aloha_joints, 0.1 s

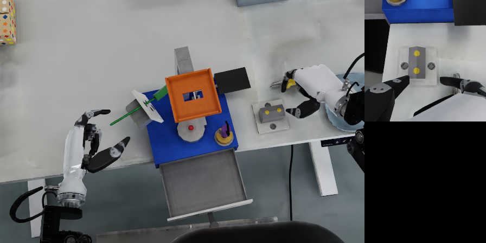R joints 37 -29 33 57 -101 5 7, 467 -214 69, -8 58 -81, 99 15 1, 40, tips -15 115 193, -15 180 201, -26 128 150, -48 134 144, -69 139 137. L joints 9 10 -62 -90 88 24 -2, 401 156 149, 54 -83 10, 84 55 0, 64, tips 57 114 194, 59 198 201, 60 135 146, 80 139 136, 101 145 128. Camera 95 35 1181, 29 -1 -96, -5 -100 0
[0.149, 0.171, -1.081, -1.576, 1.534, 0.419, -0.043, 0.66, 0.057, 0.114, 0.194, 0.059, 0.198, 0.201, 0.060, 0.135, 0.146, 0.080, 0.139, 0.136, 0.101, 0.145, 0.128, 0.648, -0.499, 0.584, 0.995, -1.767, 0.093, 0.130, 0.41, -0.015, 0.115, 0.193, -0.015, 0.180, 0.201, -0.026, 0.128, 0.150, -0.048, 0.134, 0.144, -0.069, 0.139, 0.137]

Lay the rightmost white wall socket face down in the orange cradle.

[0.149, 0.171, -1.081, -1.576, 1.534, 0.419, -0.043, 0.71, 0.057, 0.114, 0.194, 0.059, 0.197, 0.201, 0.060, 0.136, 0.146, 0.080, 0.139, 0.136, 0.101, 0.145, 0.128, 0.632, -0.489, 0.596, 0.966, -1.741, 0.084, 0.181, 0.47, -0.015, 0.115, 0.193, -0.015, 0.180, 0.201, -0.026, 0.128, 0.150, -0.048, 0.134, 0.144, -0.069, 0.139, 0.137]
